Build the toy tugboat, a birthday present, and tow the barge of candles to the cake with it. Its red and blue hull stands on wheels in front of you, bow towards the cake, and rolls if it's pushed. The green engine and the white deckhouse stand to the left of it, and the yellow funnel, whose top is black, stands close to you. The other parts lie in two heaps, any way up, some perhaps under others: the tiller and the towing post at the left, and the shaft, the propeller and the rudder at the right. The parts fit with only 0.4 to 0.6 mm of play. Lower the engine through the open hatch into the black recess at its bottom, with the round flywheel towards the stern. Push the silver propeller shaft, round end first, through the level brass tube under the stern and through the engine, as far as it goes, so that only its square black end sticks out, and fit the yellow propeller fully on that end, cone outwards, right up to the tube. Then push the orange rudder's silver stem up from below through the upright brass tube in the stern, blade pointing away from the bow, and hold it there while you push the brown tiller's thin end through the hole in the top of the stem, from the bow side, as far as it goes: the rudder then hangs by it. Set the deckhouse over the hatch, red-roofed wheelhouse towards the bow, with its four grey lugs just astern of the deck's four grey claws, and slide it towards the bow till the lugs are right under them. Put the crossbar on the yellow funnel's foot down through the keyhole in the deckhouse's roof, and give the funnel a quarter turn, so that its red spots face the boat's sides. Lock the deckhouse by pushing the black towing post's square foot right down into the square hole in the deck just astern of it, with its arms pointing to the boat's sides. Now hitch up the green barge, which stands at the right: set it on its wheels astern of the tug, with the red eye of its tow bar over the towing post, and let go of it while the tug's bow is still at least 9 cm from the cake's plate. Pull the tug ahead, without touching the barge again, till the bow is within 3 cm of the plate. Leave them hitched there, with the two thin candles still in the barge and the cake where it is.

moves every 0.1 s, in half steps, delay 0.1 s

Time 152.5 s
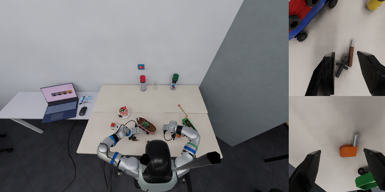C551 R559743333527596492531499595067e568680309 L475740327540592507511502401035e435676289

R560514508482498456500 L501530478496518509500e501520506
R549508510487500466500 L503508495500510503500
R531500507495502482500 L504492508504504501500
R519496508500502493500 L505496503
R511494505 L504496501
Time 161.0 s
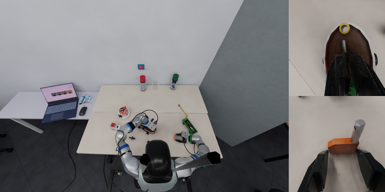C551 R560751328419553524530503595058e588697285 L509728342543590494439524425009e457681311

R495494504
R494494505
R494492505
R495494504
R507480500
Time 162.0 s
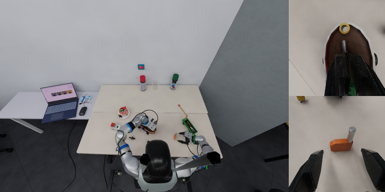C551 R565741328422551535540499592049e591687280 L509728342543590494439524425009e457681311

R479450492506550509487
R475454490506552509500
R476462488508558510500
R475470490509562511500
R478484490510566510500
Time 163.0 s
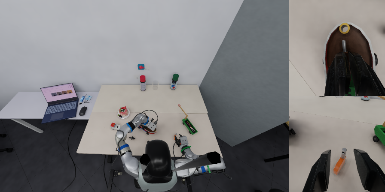C551 R559732327486534593599498516036e591684272 L509728342543590494439524425009e457681311

R492552487510562502500
R498554489510558500500e460634484
R501546491508544496500e459604471
R505530496509534494500
R505508503509518494500
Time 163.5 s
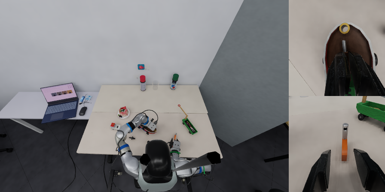C551 R557744326524529593597501475036e586709272 L509728342543590494439524425009e457681311

R500502497504506498500
R499500494
R493500493
R493500493
R492500494
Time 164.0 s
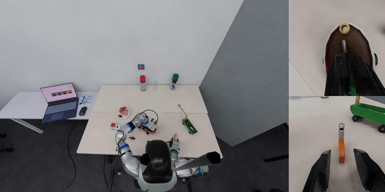C551 R558744326528527592596500471036e584712271 L509728342543590494439524425009e457681311

R493500495
R495500497
R495500497
hold
hold
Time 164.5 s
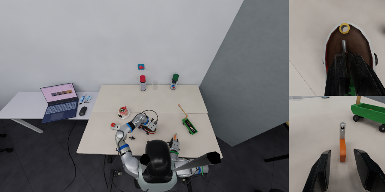C551 R557744325527527592596500472036e584712271 L509728342543590494439524425009e457681311

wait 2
R503508510
R505514518
R508520520
R509512516e495508487
R510508514e495508482
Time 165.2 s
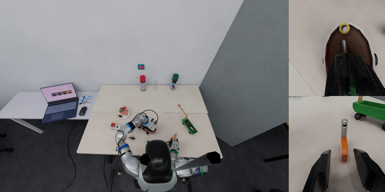C551 R557747327526528592596501472036e583713271 L509728342543590494439524425009e457681311

R510508517
R508508520
R509510516
R510510517
R508506513
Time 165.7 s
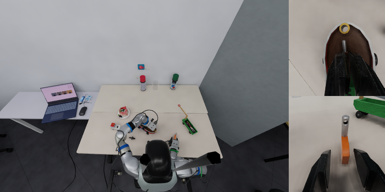C551 R558749330526528592596500473036e582715270 L509728342543590494439524425009e457681311

R506502509
R504498508e499502492
R505498506502500501464e499502492
R505498506500500500464
R504496505500500500480
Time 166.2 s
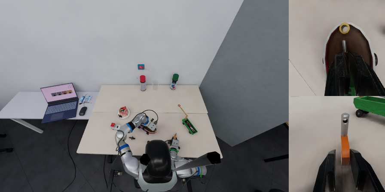C551 R558749330526528592596500473010e582715269 L509728342543590494439524425009e457681311

R503498502500502500491
R502500501500500500491
R502500501502500501491
hold
hold
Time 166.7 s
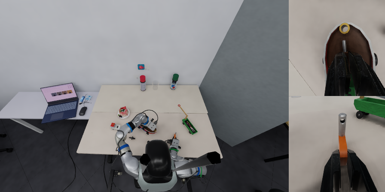C551 R559749331527528592596501472010e582715269 L509728342543590494439524425009e457681311

hold
hold
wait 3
R497480500
R497462500498498499491
R480456501498480499491
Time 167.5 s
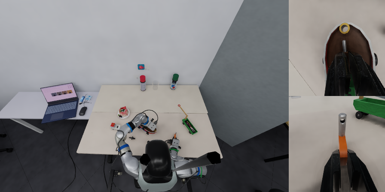C551 R559747331526527593596501473010e583713269 L509728342543590494439524425009e457681311

R466462500500464500491
R445476498499446502491
R433486497499436502491
R430490499499430502491e519462501
R431492498497430500491e515466503
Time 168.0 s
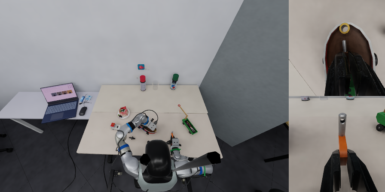C551 R548741331488527596599499512010e588705271 L509728342543590494439524425009e457681311

R433494497497430500491
R435498498498430499491
R437506500498430499491
R437516495497430500491
R446528497497438498491
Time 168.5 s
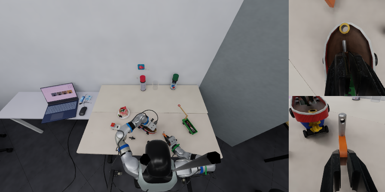C551 R532741330439527574577499564010e589701274 L509728342543590494439524425009e457681311

R451536500498448499491
R464540506498466499491
R475542512500482497491
R489526512501492496491
R499510509
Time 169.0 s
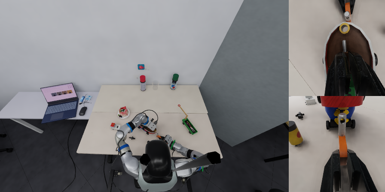C551 R523749330421528555558500582010e586706279 L509728342543590494439524425009e457681311

R504500508
R503498507
R503496507
R503496507
R501498506
R502498504
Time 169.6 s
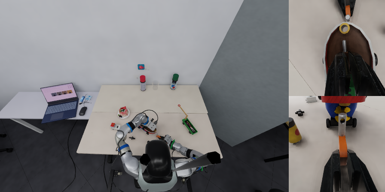C551 R523749330421529555557499582010e585707280 L509728342543590494439524425009e457681311

hold
hold
R496498509499504504491
R492498514498504506491
R492498514
R491498513
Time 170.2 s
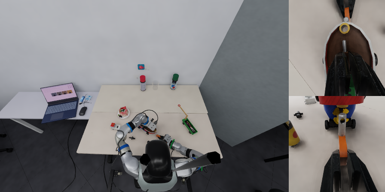C551 R523749332422528556558501581010e584708281 L509728342543590494439524425009e457681311

R489498512
R488498511
R490500510
R489498509
R493498507
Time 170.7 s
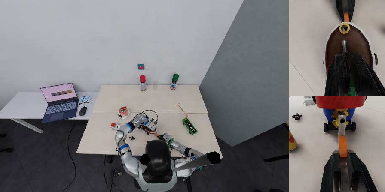C551 R520749334421528555558501582010e583709282 L509728342543590494439524425009e457681311

R494496505
R495496504
R494494501
R494494501
R494494501
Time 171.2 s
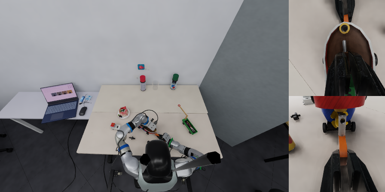C551 R520749334422528555558501581010e583709283 L509728342543590494439524425009e457681311

R496496502
R496496502
R497496500
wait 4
R498500499
R497498498
hold
R498498499
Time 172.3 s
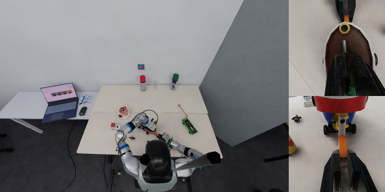C551 R519748334421527556558502581010e583709283 L509728342543590494439524425009e457681311

R503498500
R503498500
R502496501
R502494501
R503492502
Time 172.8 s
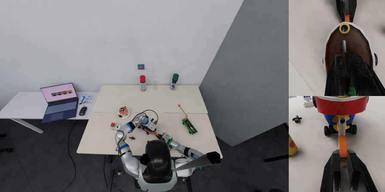C551 R519748334422527556559502581010e583709283 L509728342543590494439524425009e457681311

R503490502
R502490501
R500492503
R500492503
R502492504
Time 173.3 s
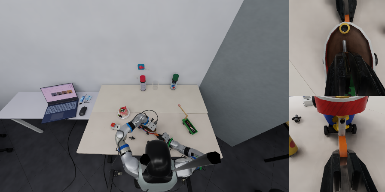C551 R520748334422529556558502581010e584708283 L509728342543590494439524425009e457681311

R500492503
R500492503
R500492503
R500494503
R500492503
R500494503
R500506500
R500510497
R500510497
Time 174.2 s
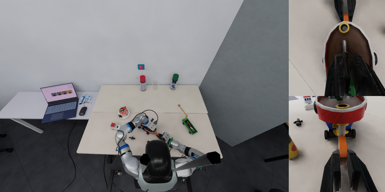C551 R519745334421526556558501581010e584707283 L509728342543590494439524425009e457681311

R504502498496500495491
R506492499495500494491
R504486498
R501486498
R503488500
R503490500
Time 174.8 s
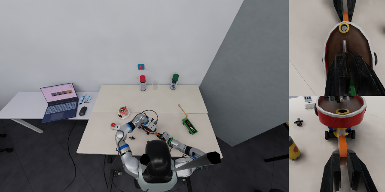C551 R520743334422529555558501582010e585705283 L509728342543590494439524425009e457681311

R503490500
R503492500
R503494500
hold
hold
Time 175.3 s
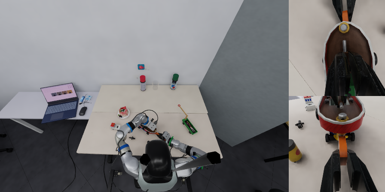C551 R520741334422529555558501582010e586704283 L509728342543590494439524425009e457681311

hold
hold
R502496501
R502492501
R502490501
R500492500
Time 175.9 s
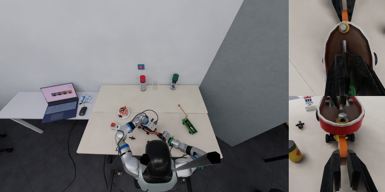C551 R520740334422529555558501582010e586703283 L509728342543590494439524425009e457681311

R500496500
R502496501
R502496501
hold
hold
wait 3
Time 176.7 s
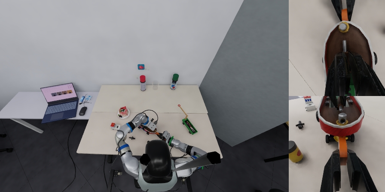C551 R520740334422530555558502581010e586702283 L509728342543590494439524425009e457681311

hold
L504504498
L508506496497498500492
L509506494
L511506491
L511502491
L511502491
L511502491
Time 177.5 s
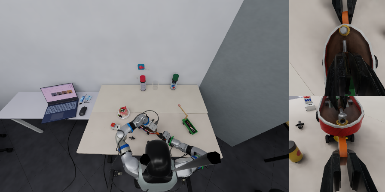C551 R520740334422530555558501581010e586702283 L511729341542591495440524424009e458681311

L507502493
L505502493
L503502495
L503500495
L502500497
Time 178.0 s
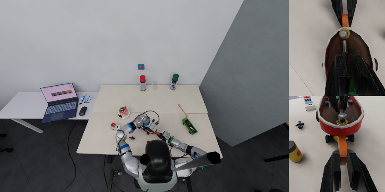C551 R520740334422530555558501581010e586702283 L511729340542591494439523424009e458681311

L502500497
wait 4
L503502500
hold
L503500500
L503500500
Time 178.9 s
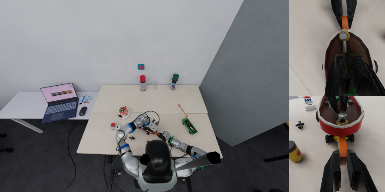C551 R520740334422530555558501581010e586702283 L512729340542590494439523424009e458681311

L504500498
L505500496
L505500496
L508500496
L508500496
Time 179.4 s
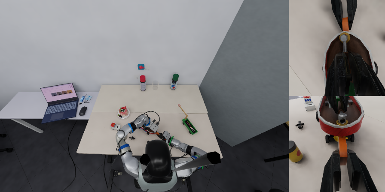C551 R520740334422530555558501581010e586702283 L513729339542590494439523424009e458681311

L509500494
L505500496
hold
hold
hold
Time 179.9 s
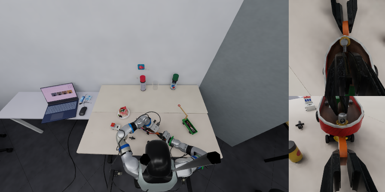C551 R520740334422530555558501581010e586702283 L514729339542590494439523424009e459681312

L503500500
L505500496
L506500495
L506500495
L508500496
L508500496
L504500498
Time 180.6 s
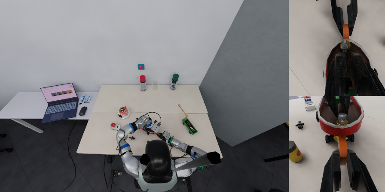C551 R520740334422530555558501581010e586702283 L515729338542591494439523424009e459681312

hold
hold
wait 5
L503500500501500498514
L501500498500500500511
L501500498500500500508
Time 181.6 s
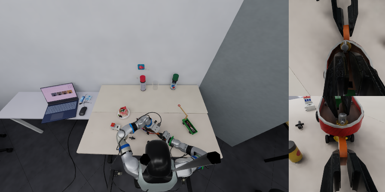C551 R520740334422530555558501581010e586702283 L516729337543590494439524424018e459681312

hold
L496500502
hold
L492484501
L488470504
L473460500503510502500
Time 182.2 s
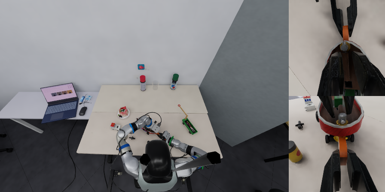C551 R520740334422530555558501581010e586702283 L514727338542591494439523424018e458680311

L460460499507518505500
L435472491513536509540
L419484487517550514540
L408502482519560515540
L403518478517564517529
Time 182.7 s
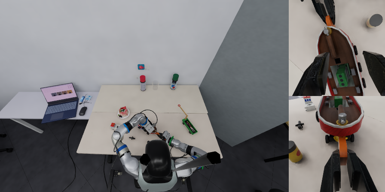C551 R520740334422530555558501581010e586702283 L500721335534594491420524445064e452677307

L403532481519562515516
L408538482519560515505
L408550482519560515500
L408560482519560515500
L409570483519556515500
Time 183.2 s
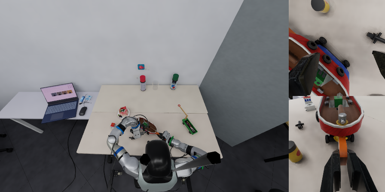C551 R520740334422530555558501581010e586702283 L480731331519598493402518490080e445681302

L411576484517554517500
L426564487514544515500
L440550492511534512500
L464526499507518507500
L482512502504508505500
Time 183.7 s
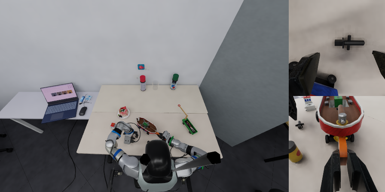C551 R520740334422530555558501581010e586702283 L465743328510600498403510521080e441687299

L496504499
L496506495
L497506493
L496506495
L498504496
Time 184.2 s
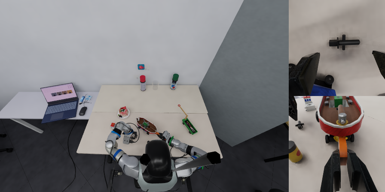C551 R520740334422530555558501581010e586702283 L465744329509600499403509522080e441688298

L498502496
hold
hold
hold
hold
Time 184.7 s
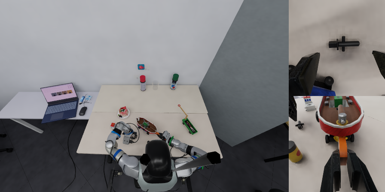C551 R520740334422530555558501581010e587702283 L465744328509600498403509522080e441689298

R500500500501500498519 L500518500
R500500500500500500519 L500536503
R515500486498498499514 L501542508503500500500
R535512471493500493500 L502538511
R544502462495500494500 L500520510
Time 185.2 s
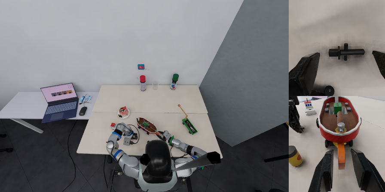C551 R522738333422528556558500581028e587701282 L465751328510599497403510522080e442692298

R541496463 L499506509e499492502
R524498476 L498498506504500501460e497486500
R511504488 L496500502502500501460
R505510493 L500502500500500500460
R507514493 L499500502500500500460
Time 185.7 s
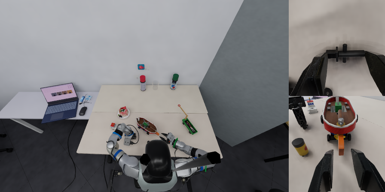C551 R526735330422527556558500582028e590696279 L465752328510600498403510521055e442692298

R506514495 L500500503502500501460
R507516493495500497500 L500500500502500501460
R506514495
R505512496
R506508499
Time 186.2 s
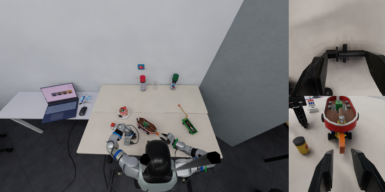C551 R527736329422528555558501582028e590696278 L465752329509600499403510521055e442692298

R503506500
hold
hold
hold
hold
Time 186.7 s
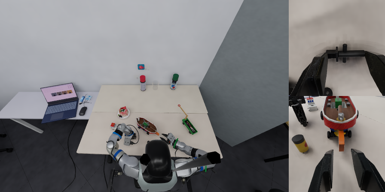C551 R527737329422529555558501582028e590696278 L465752329509600499403509521055e442692298

L500488500
L498476499
L503464500497492498490
L507460497496484495490
L511470495491464491490
L512482494491448489490
